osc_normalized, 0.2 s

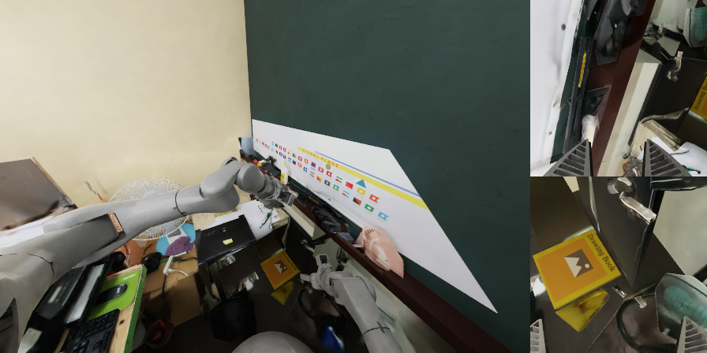R 450 -223 -24, 51 1 -86, 2 -100 0, 119. L 564 -64 395, 55 -43 -71, -56 44 -70, 48. Base. Camera 51 23 820, 86 -1 -51, -2 -100 -1

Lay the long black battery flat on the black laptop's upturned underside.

[0.000, 0.000, 0.000, 0.000, 0.000, 0.000, -0.98, 0.149, -0.236, 0.167, 0.139, -0.090, -0.281, 0.21, 0.000, 0.000, 0.000]
